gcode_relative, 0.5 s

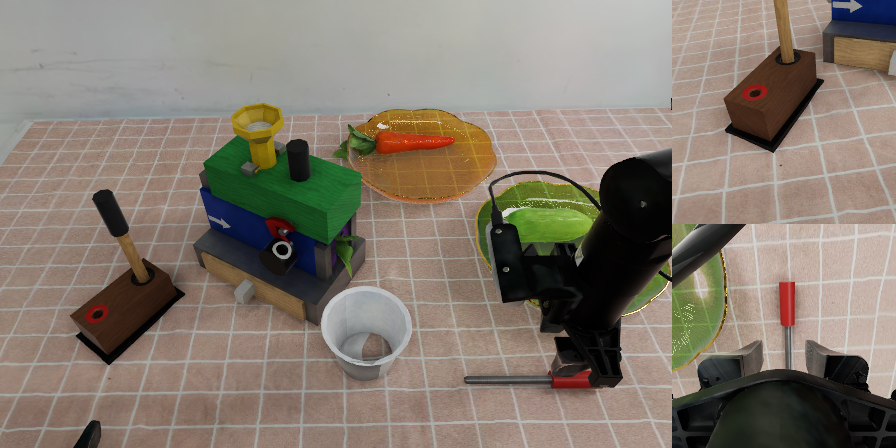R 273 -200 76, 3 1 -100, -100 6 -3, 42. L 175 289 125, 93 -5 -37, -10 -99 -12, 102. Camera 13 19 529, 70 1 -71, -1 -100 -3

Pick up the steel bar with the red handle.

T1 G91 G1 X0.0 Y0.6 Z-7.2 A-0.7 B1.3 C1.1 S41.9
